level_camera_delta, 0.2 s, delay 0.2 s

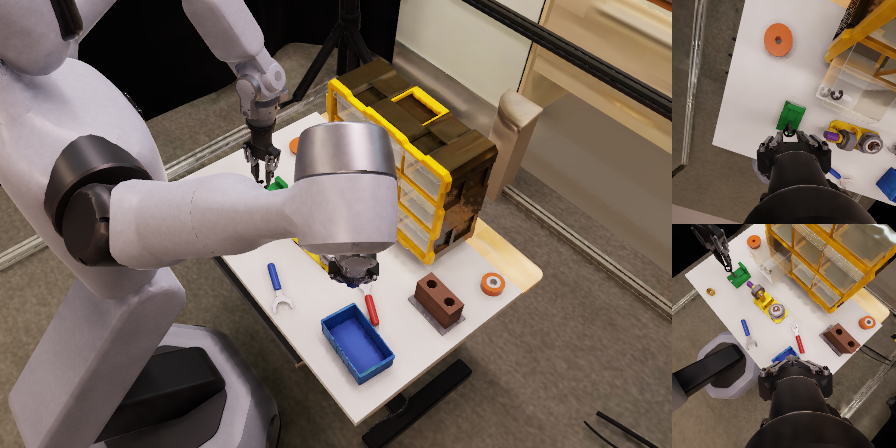R 31 958 613, 1 97 26, 100 0 -4, 0. L -187 1046 978, -7 99 -11, 88 1 -48, 31. Camera 1128, 0 78 63, 100 0 0

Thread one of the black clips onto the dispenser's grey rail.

R500500500500500500500 L500509500500501499469
